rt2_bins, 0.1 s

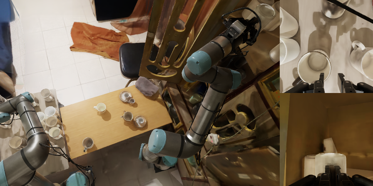R 389 -538 1018, 41 -91 9, -91 -41 1, 13. L 561 673 134, 0 0 -100, 1 100 0, 29. Camera -3 83 1512, 35 -21 -91, -25 -96 13

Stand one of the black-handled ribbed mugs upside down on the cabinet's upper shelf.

0 128 128 127 128 128 128 255 128 128 128 128 128 128 169
